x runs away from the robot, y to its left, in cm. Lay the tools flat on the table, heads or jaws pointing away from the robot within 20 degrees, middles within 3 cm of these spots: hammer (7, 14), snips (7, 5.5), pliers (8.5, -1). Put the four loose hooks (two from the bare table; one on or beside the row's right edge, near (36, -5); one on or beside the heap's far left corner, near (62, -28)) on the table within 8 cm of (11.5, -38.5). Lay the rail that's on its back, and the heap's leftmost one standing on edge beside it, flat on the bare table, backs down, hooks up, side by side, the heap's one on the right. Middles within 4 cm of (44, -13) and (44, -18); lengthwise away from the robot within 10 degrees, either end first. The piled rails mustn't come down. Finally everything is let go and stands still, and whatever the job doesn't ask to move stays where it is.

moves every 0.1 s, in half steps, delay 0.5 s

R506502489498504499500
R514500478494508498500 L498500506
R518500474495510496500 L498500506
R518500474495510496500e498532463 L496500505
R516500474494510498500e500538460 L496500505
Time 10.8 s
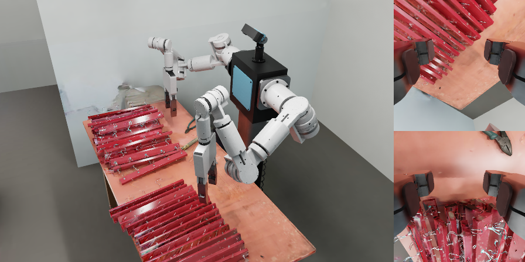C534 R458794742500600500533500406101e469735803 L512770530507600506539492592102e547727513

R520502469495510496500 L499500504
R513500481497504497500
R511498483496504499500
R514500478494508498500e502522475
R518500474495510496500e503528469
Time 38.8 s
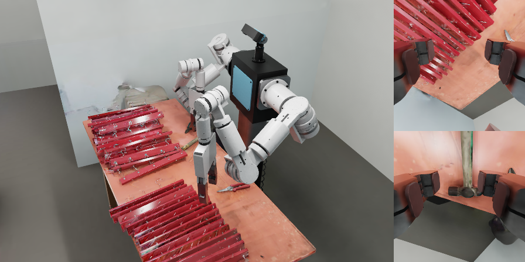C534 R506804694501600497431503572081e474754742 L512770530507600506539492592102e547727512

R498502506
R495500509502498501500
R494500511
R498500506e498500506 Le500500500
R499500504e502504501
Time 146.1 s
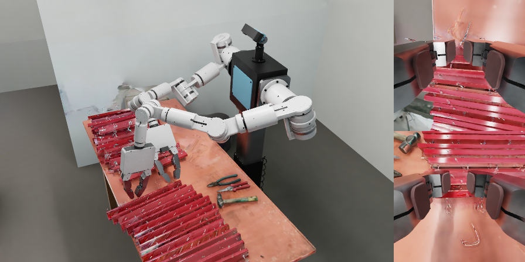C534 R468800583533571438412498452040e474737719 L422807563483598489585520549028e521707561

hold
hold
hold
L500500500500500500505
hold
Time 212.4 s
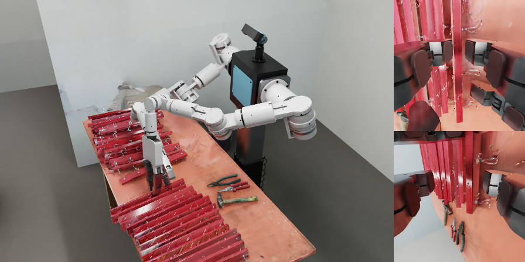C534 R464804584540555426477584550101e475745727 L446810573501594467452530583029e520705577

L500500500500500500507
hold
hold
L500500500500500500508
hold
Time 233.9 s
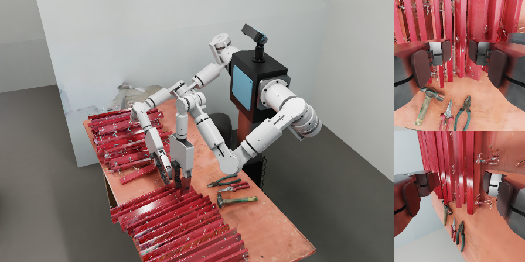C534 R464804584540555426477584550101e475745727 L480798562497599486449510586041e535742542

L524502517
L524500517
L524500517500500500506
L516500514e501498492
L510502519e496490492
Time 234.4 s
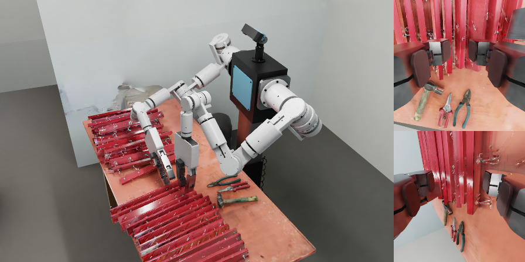C534 R464804584540555426477584550101e475745727 L486798566497599487449510586045e536745544

L508502518497500497507
L510502525
L511500527497500497500
L511502527497500497506e490488509
L509502527e490486503
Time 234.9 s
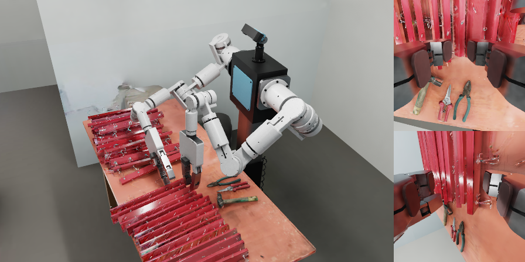C534 R464804584540555426477584550101e475745727 L492799570498599488450510586043e537747546

L499500521495500496500
L491502524491500495506
L486502527489500494500
L486502527489500494500
L486502527491500495505e478466530
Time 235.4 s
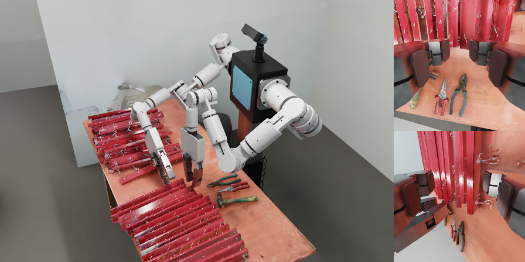C534 R464804584540555426477584550101e475745727 L495799577501599486450513586044e534745550

L489502526491500495500e480466531
L491500514493500495500
L490502516495502496506
L486502521493500495500
L486502522492500497500
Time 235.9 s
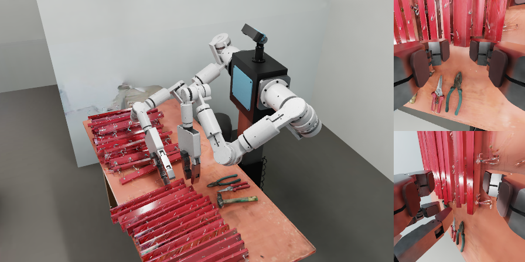C534 R464804584540555426477584550101e475745727 L492800583506597478451522584048e530740557

L486502521492500497505
L488504517493500495500
L488502515495500496500
L489502513495500496505
L491502512
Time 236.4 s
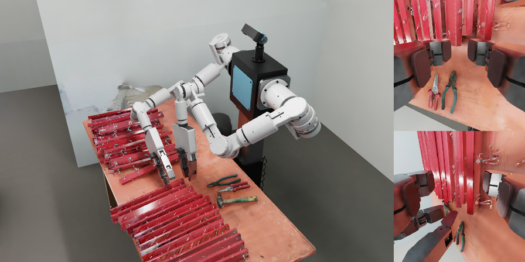C534 R464804584540555426477584550101e475745727 L490801588510595472452530582044e526733565

L491500512496500499500e499494532
L492502510e499496525
L496506511
L496506505
L496506505
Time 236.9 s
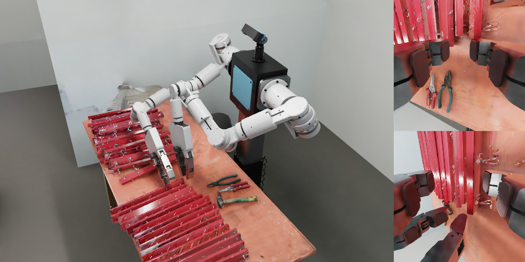C534 R464804584540555426477584550101e475745727 L487802592514593467453535581045e524728573

L496504505
L497504503
L497504503498500499500
L497502503498500499505e494478500
L496500501
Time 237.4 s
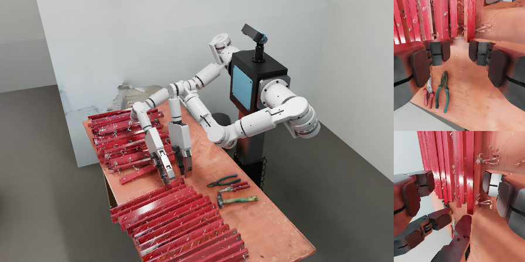C534 R464804584540555426477584550101e475745727 L485803595514593466453536580047e523726577

L497502503
L499504504500500500505
L499502504
L497502503
L497502501498500499507
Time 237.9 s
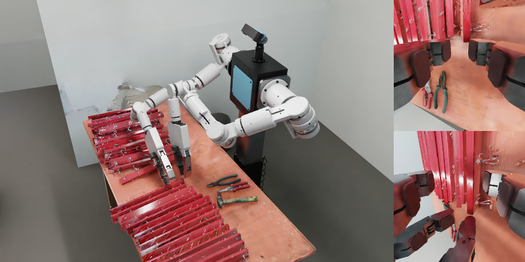C534 R464804584540555426477584550101e475745727 L484804596514593465454537580043e522723577

L497502501
L496502501
L497502503500500500506
L497502503
hold
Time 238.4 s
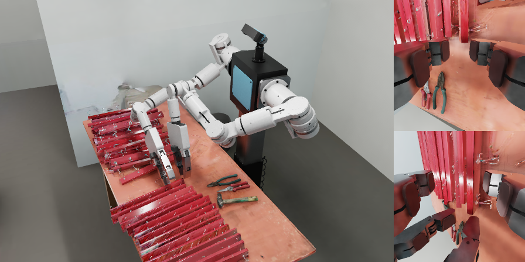C534 R464804584540555426477584550101e475745727 L483805597514593465454537580047e522721577

L500500500500500500507
hold
hold
L500500500500500500507
hold
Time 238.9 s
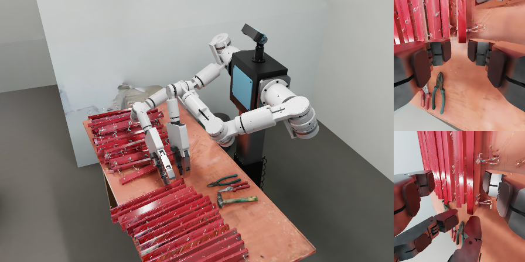C534 R464804584540555426477584550101e475745727 L483805597514592465454538580045e521718577

hold
L500500500500500500506
hold
hold
L500500500500500500507
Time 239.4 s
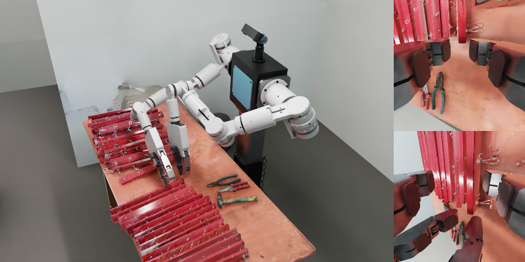C534 R464804584540555426477584550101e475745727 L483805597514592465454538580044e521718577

hold
hold
L500500500500500500507
hold
hold
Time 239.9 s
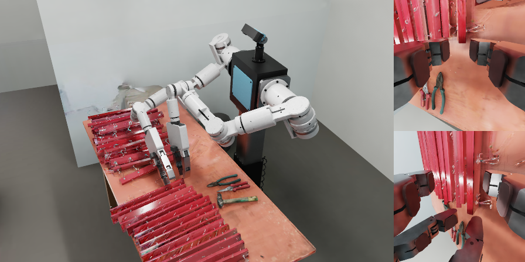C534 R464804584540555426477584550101e475745727 L483805597514592465454538580047e521718577

L500500500500500500507
hold
hold
L500500500500500500506
hold
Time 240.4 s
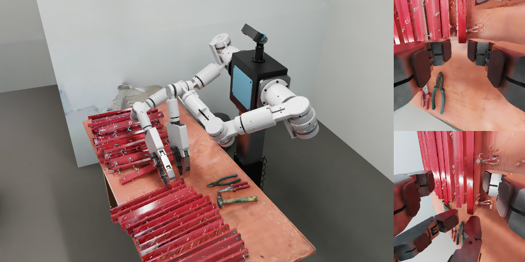C534 R464804584540555426477584550101e475745727 L483805597514592465454538580045e521718577

hold
L500500500500500500505
hold
hold
L498500499500500500505
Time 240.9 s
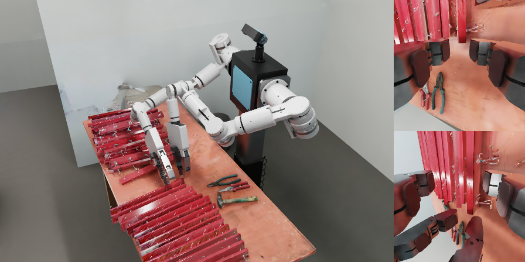C534 R464804584540555426477584550101e475745727 L483805597514592465454538580045e521718577

hold
hold
L500500500500500500505
hold
hold
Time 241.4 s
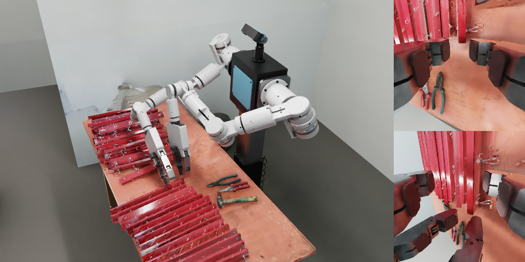C534 R464804584540555426477584550101e475745727 L483805597514592465454538580047e521718577

hold
hold
hold
hold
hold
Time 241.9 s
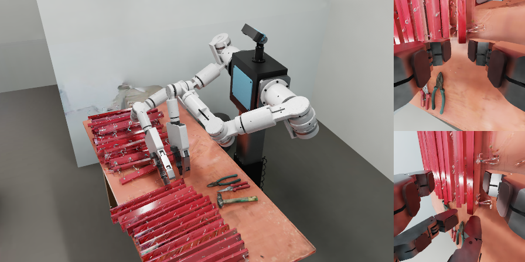C534 R464804584540555426477584550101e475745727 L482805597514592465454538580044e521718577

hold
hold
hold
hold
hold
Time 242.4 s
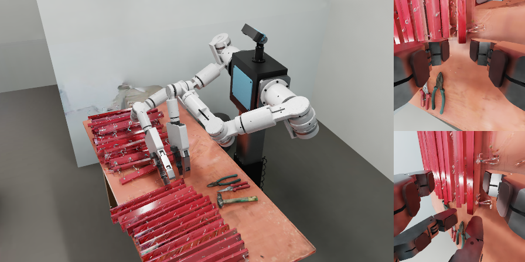C534 R464804584540555426477584550101e475745727 L482805597514592465454538580046e521718577

hold
hold
hold
hold
hold
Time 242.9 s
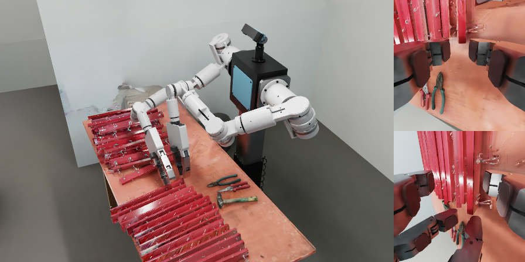C534 R464804584540555426477584550101e475745727 L482805597514592465454538580047e521718577

hold
hold
hold
hold
L500500500500500500505
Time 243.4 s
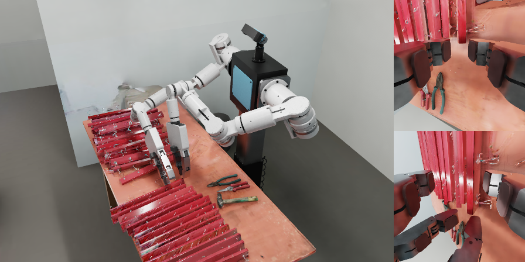C534 R464804584540555426477584550101e475745727 L482805597514592465454538580044e521718577

hold
hold
L500500500500500500506
hold
hold
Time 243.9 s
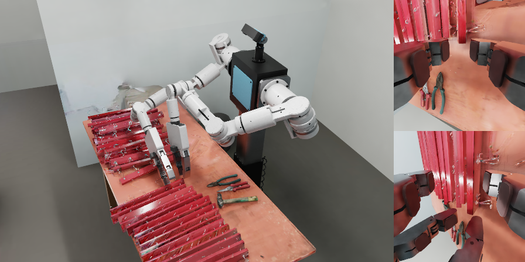C534 R464804584540555426477584550101e475745727 L482805597514592465454538580046e521718577

L500500500500500500506
hold
hold
L500500500500500500506
hold
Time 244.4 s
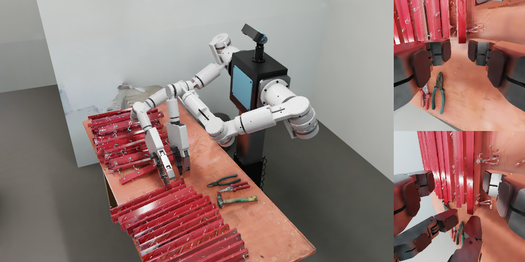C534 R464804584540555426477584550101e475745727 L482805597514592465454538580046e521718577

hold
L500500500500500500507
hold
hold
L500500500500500500506
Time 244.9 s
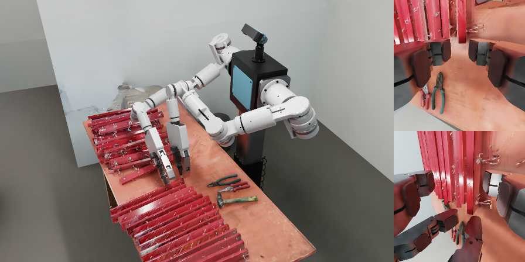C534 R464804584540555426477584550101e475745727 L482805597514592465454538580043e521718577

hold
hold
L500500500500500500506
hold
hold
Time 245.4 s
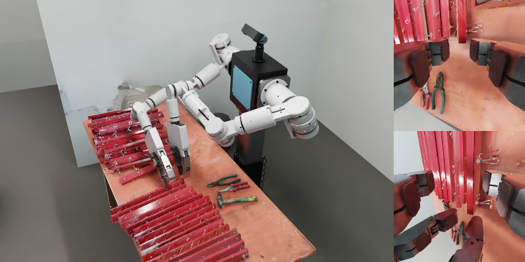C534 R464804584540555426477584550101e475745727 L482805597514592465454538580047e521718577

L500500500500500500507
hold
hold
L500500500500500500507
hold
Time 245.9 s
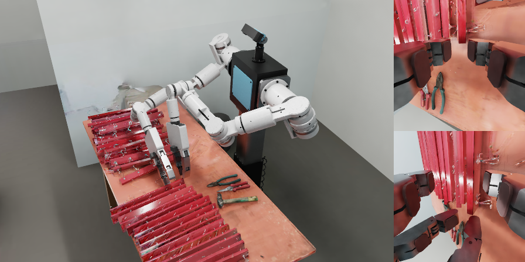C534 R464804584540555426477584550101e475745727 L482805597514592465454538580045e521718577

hold
L500500500500500500507
hold
hold
L500500500500500500506
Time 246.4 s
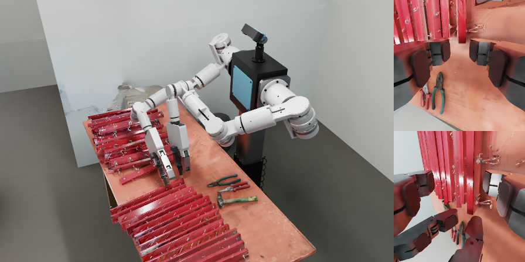C534 R464804584540555426477584550101e475745727 L482805597514592465454538580044e521718577

hold
hold
L500500500500500500505
hold
hold
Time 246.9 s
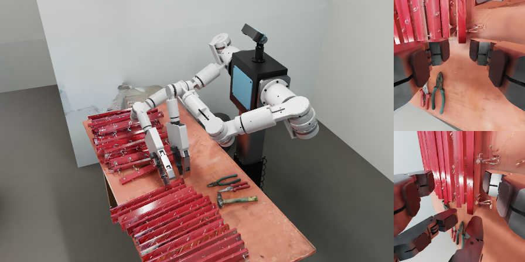C534 R464804584540555426477584550101e475745727 L482805597514592465454538580048e521718577

L500500500500500500505
hold
hold
L500500500500500500505
hold
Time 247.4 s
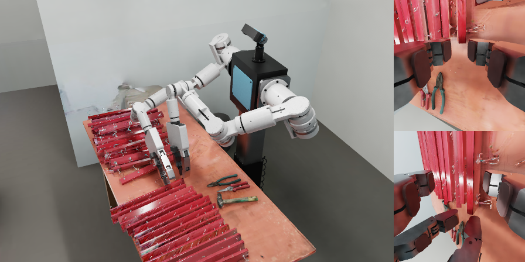C534 R464804584540555426477584550101e475745727 L482805597514592465454538580043e521718577

hold
hold
hold
hold
hold
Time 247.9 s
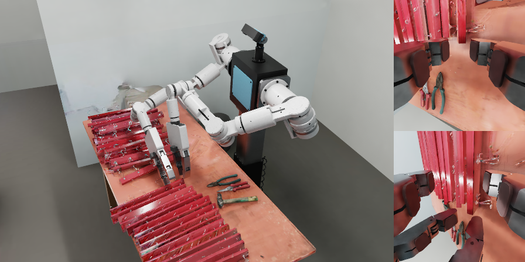C534 R464804584540555426477584550101e475745727 L482805597514592465454538580046e521718577

hold
hold
hold
L501500498500500500505
hold
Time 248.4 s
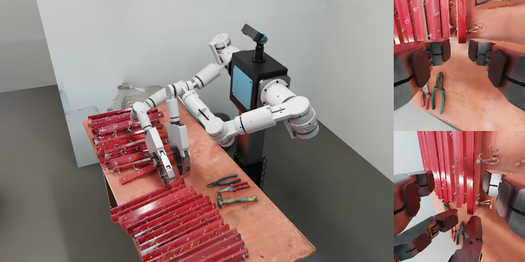C534 R464804584540555426477584550101e475745727 L482805597514592465454538580047e521718577

hold
L500500500500500500507
hold
hold
L500500500500500500507
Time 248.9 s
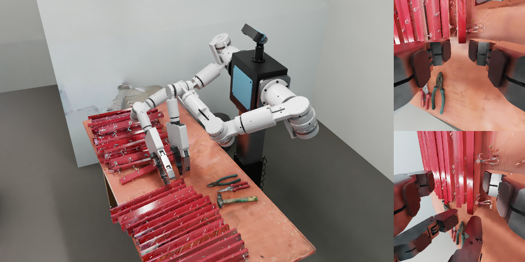C534 R464804584540555426477584550101e475745727 L482805597514592465454538580043e521718577

hold
hold
L500500500500500500506
hold
hold
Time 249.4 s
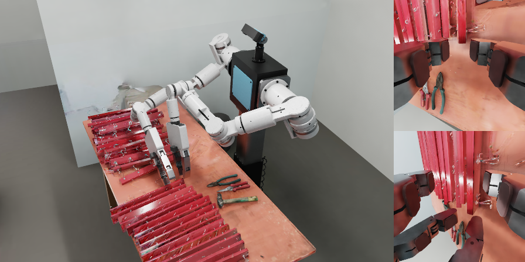C534 R464804584540555426477584550101e475745727 L482805597514592465454538580047e521718577

L500500500500500500507
hold
hold
L500500500500500500507
hold
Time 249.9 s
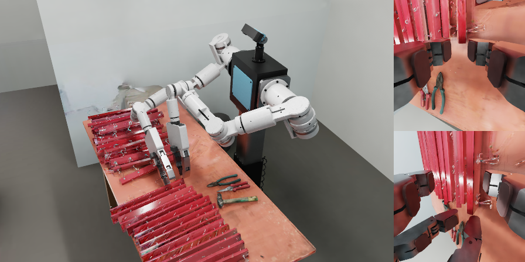C534 R464804584540555426477584550101e475745727 L482805597514592465454538580045e521718577

hold
L500500500500500500507
hold
hold
L500500500500500500507
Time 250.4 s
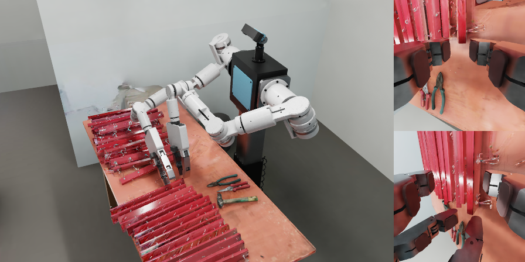C534 R464804584540555426477584550101e475745727 L482805597514592465454538580044e521718577

L500500500
hold
L502500501500500500506
L501508503500500500495
L502514505500500500495
